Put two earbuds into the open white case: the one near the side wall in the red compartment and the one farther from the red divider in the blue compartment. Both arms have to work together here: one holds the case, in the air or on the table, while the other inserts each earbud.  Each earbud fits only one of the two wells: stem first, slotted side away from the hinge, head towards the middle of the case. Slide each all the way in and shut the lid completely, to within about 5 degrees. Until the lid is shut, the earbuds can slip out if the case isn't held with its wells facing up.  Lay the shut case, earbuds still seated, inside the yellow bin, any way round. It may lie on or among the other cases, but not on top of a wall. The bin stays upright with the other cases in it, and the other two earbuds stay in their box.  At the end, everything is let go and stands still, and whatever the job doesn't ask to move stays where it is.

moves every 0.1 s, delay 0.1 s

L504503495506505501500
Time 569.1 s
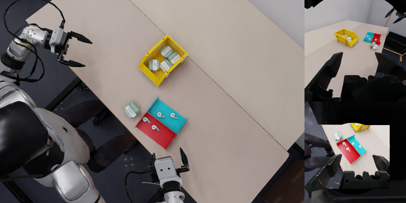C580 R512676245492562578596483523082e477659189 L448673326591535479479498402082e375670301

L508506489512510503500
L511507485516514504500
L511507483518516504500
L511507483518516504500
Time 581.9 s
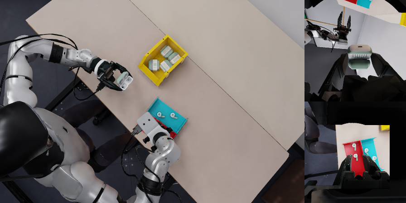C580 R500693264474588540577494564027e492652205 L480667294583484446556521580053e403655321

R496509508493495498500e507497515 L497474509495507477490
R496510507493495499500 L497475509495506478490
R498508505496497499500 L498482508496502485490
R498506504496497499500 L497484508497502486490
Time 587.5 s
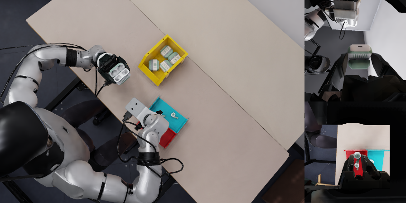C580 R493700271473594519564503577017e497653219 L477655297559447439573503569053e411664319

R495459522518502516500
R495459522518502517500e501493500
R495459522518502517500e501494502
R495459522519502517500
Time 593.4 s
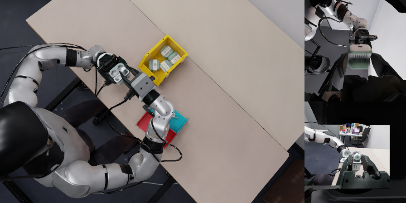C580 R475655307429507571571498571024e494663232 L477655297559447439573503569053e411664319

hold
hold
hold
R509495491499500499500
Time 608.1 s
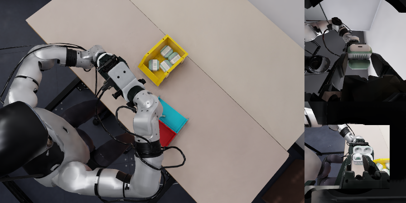C580 R471658300441557557572505569025e498634229 L477655297559447439573502569053e411663319

R507491505500505499489 L499507504514505512490
R510494507492505493489 L498510503514506513490
R509499509486505489489 L498511504515506514490
R509504510483506488494 L498511505515505514490
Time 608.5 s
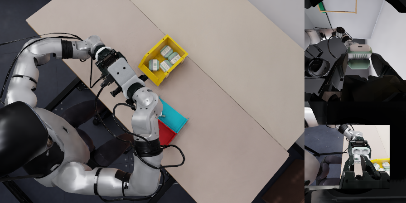C580 R473655302446561559575503566013e497632231 L477656299561465429576501565053e410657321

R504503510484506490500 L498511504514504513490
R501501510486506493500 L498510504511504511490
R500500509489506495500 L499509504509503509490
R502500506493505497500 L499506504506502506490
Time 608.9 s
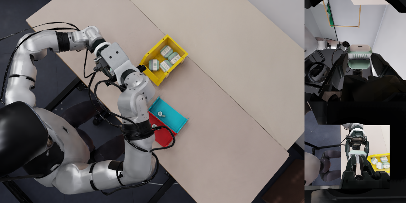C580 R473655305456575549578505562008e494625241 L476659299559486421580501560053e410652322

R502499504495504497500 L499505504506501505490
R501497504495503497500 L499504504506501505490
R500496505494503496500 L499505504506501506490
R501496506494503497500 L499505504506501506490
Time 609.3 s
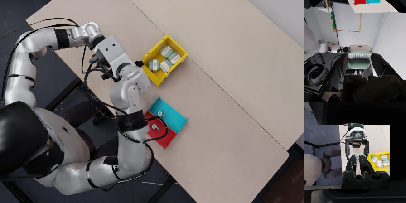C580 R472655307461580545580506560008e491622245 L476660300558495419582502558053e410650323

R502497505494503497500 L499505504506501506490
R503498504495503497500 L500504504505501504490
R504499501497503498500 L500503503503500502490
R504500500 L500502502
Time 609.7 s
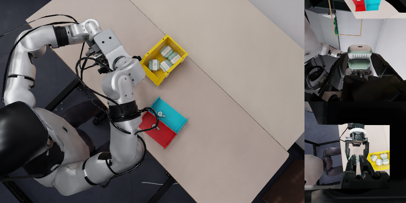C580 R471654309464584541581507558008e487619249 L475661301556502417583503556053e411648323

R503499500
R503499500
R502499500
hold
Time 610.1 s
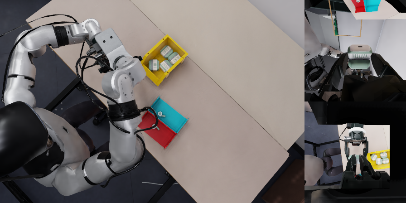C580 R472654309465584540582507557008e487619250 L475662301556503417583503556053e411648323

hold
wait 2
R499502501
R498505502
R497506503
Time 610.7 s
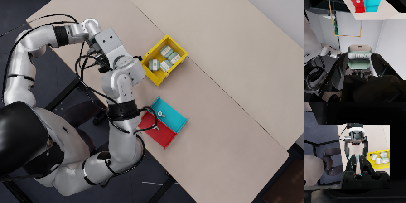C580 R472654309465585541582507556008e487619250 L475662301556504417583503556053e411648323

R496507503
R495507503
R495507502
R495506502
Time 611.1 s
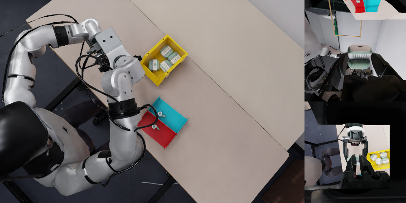C580 R472656310466585541583506556008e487620251 L475662301556504417583503556053e411648323

R494506503
R494506503
R496507501
R498507499
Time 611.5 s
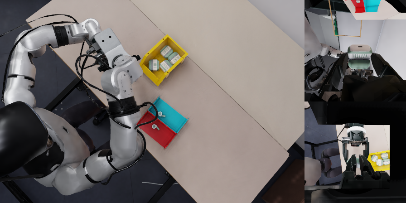C580 R471658311466585541583506556008e487621251 L475662301556504417583503556053e411648323

R499505497
R500501496
R502501495
R502502494
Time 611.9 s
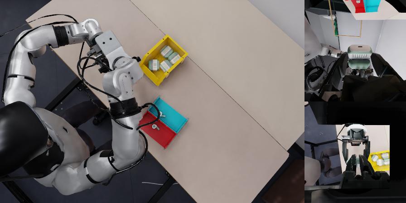C580 R471659310466585541582506556008e488622251 L475662301556504417583503556053e411648323

R502503493
R502502493
R502501493
R502501494
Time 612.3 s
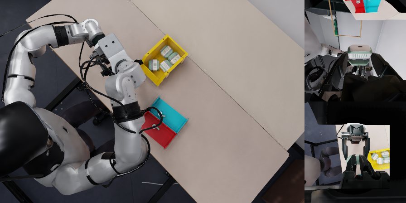C580 R473660308467585541583506556008e489623249 L475662301556504417583503556053e411648323

R502501493
R501501493
R501501493
R501503493
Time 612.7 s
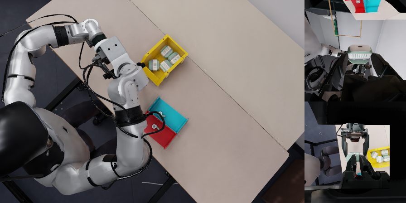C580 R474660306467585541583505556008e491623246 L475662301556504417583503556053e411648323

R501503493
R500503494
R500504495
R500505495
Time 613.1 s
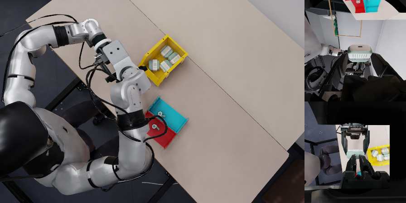C580 R476661304467585541583506556008e492623244 L475662301556504417583503556053e411648323

R500505496
R498505498
R497508499
R497509500
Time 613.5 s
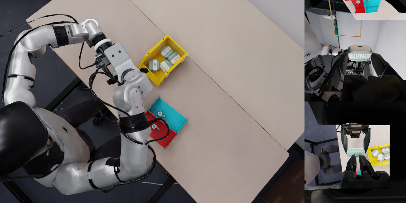C580 R476662303466585541583506556008e493624243 L475662301557504418582503557053e411648323

R497508499
R500500500500500500500 L501498500
L501498500
L500498500
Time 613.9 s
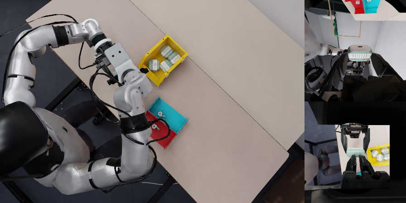C580 R476662304467584542583505556008e493625243 L475663301557504418582503557053e411648323

R499502500 L500499499
R499502500
R505492494503501503500
R511483489506501505500
R514484486512502509500
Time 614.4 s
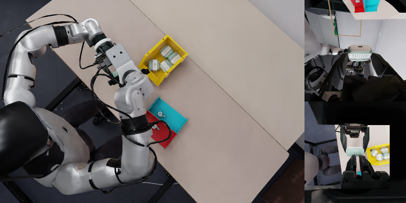C580 R478661302466583544584505555008e494625241 L476661301557503418582502557053e411648323

R513490488516502511500 L499504500
R513496488519502513500 L499504500
R511496490520502512500 L499504500
R511500491521502512500 L499503500
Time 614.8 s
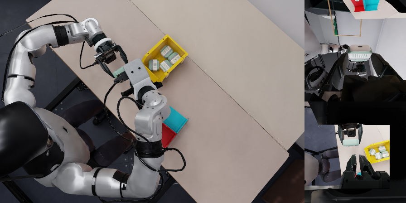C580 R485661297459570558586509550008e497631228 L476661301557503418582502557053e411647323

R511504491522502512500 L499502500
R511508492522502511500 L500502500
R510506494520502509500
R508504496517501507500
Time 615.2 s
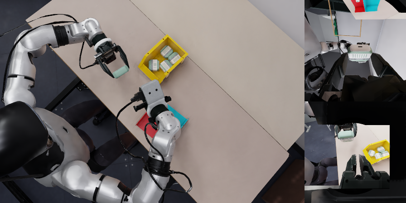C580 R490667294453549573587513547008e498640217 L475661301557503418582502557053e411647323

R506498498512500504500
R506498498509501503500
R505500498508501503500
R505502497508501504500
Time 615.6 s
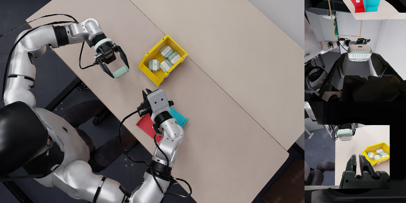C580 R492669293451538579587513548008e497644214 L475662301556504418582502557053e411648323

R504500498508501504500
R504499498507501503500
R504499498506501503500
R504499498506501503500
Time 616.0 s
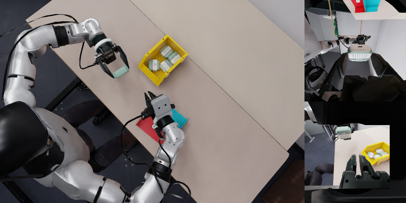C580 R493672292451531582587513547008e496648213 L475662301556504417583502556053e411648323

R504500498506501503500
R503498499505501502500
R502495499504501501500
R501494500
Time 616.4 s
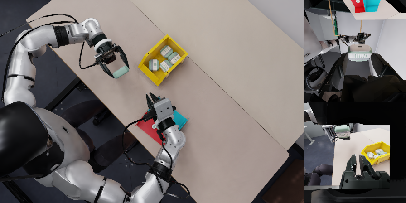C580 R494673292451526583587514547008e496650213 L475662301556504417583502556053e411648323

R500494500
R501495500
R500495500
R501496500
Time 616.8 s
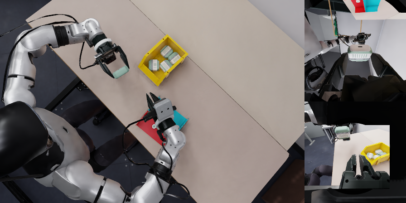C580 R495673292451525584587513547008e496650213 L475662301556504417583502556053e411648323

R500498500
hold
hold
hold
hold
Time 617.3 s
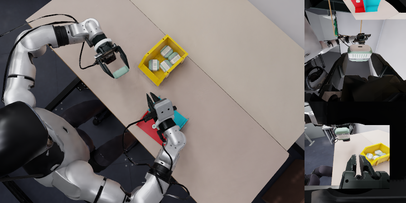C580 R495672292452524584588513547008e496650213 L475662301556504417583502556053e411647323

hold
L507504504503494505490
L514509508506488509490
L518511511509485511490
L519512511510484511490
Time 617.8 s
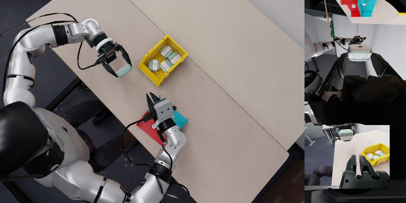C580 R494672292451524584587513547008e496650213 L479664303563511424576505564053e411646323

L520512512510483512490
L519513511510483512490
L519512512510483512490
L519512512511483512490
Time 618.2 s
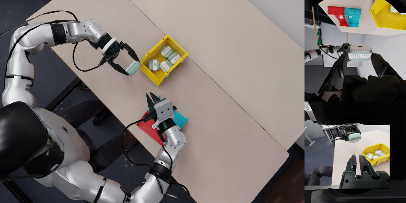C580 R495672292451524584587513547008e496650213 L487669307575530440561507579053e412642323

L519512513511483512490
L519513511510484512490
L519513513510483512490
L519511513510483512490
